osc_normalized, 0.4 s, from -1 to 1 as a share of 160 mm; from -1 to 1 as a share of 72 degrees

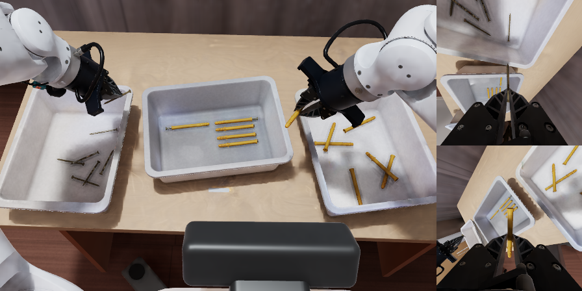R 429 -114 231, 21 44 -87, -51 -72 -48, 7. L 508 238 178, 29 -41 -87, 94 28 18, 3. Camera -10 32 835, 51 1 -86, 1 -100 0

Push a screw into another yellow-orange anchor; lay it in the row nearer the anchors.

[0.067, 0.593, -0.202, 0.054, -0.311, 0.345, 1.00, 0.111, -0.483, 0.198, -0.290, 0.130, 0.320, 1.00]
